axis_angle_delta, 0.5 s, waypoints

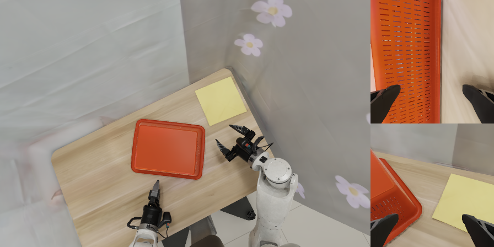R 347 -312 140, 77 19 -61, 24 -97 1, 82. L 303 55 60, 59 -49 -64, -50 40 -77, 81. Camera 390 -148 906, 11 -6 -99, -52 -85 0

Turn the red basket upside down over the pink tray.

right gripper: 8.2
left position: 0.0 0.6 0.7; rotation: -0.33 -0.81 -0.49 0.2; gripper: 8.2
